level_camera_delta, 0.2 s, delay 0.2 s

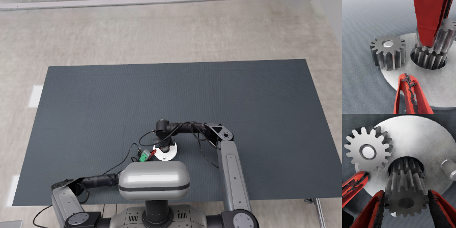R -46 1148 295, 1 99 -10, 98 1 20, 41. L -106 1190 282, 66 31 68, 71 2 -70, 0. Camera 1205, -1 92 40, 100 1 0

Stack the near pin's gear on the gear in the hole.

R503506500500500500513 L496511496497499501500
